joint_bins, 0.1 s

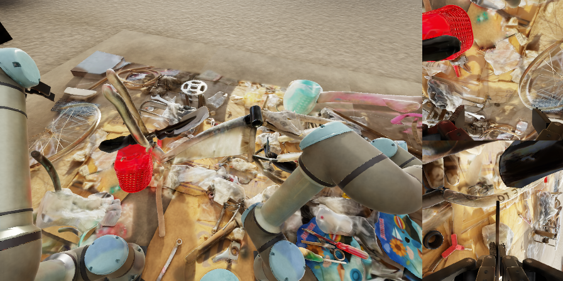R joints 27 -72 98 -81 -48 -50, 485 -557 185, 40 69 -60, 23 56 79, 6. L joints 110 -107 81 -90 -99 17, 378 529 564, 46 0 -89, -1 100 0, 88. Camera -121 -48 960, 65 2 -76, 4 -100 1

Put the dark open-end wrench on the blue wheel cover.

117 122 135 134 124 122 0 128 128 128 128 128 128 255
